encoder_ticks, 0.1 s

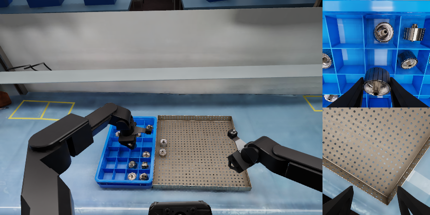R joints -67 61 84 -114 -77 -23 61, 414 -254 140, 29 16 -94, 50 -86 1, 60. L joints 78 -25 -93 52 61 -61 -56, 545 171 96, 1 -9 -100, -100 3 -1, 35. Camera -20 20 843, 73 2 -68, 0 -100 -3
1289,2746,3008,754,1167,1788,2738,60,2939,1769,987,2641,2737,1356,1408,35

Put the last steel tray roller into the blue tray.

1289,2746,3008,754,1167,1788,2738,60,2929,1778,990,2636,2729,1357,1414,0
